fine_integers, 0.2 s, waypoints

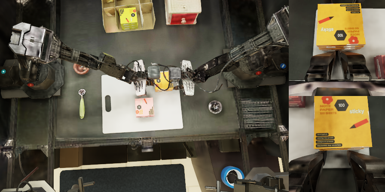R -61 -137 20, 1 52 -85, 100 1 1, 39. L -49 -39 20, 1 -62 -78, -100 -1 0, 4. Camera -312 13 1002, 20 -1 -98, -5 -100 0
-6051,-13701,2035,-19046,-19235,-5472,3892,-4929,-3911,2024,18487,-18236,6408,379

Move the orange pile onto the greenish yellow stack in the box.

-5901,-12099,4213,-18866,-18830,-5761,3978,-4642,-5200,5404,18079,-17790,6828,323
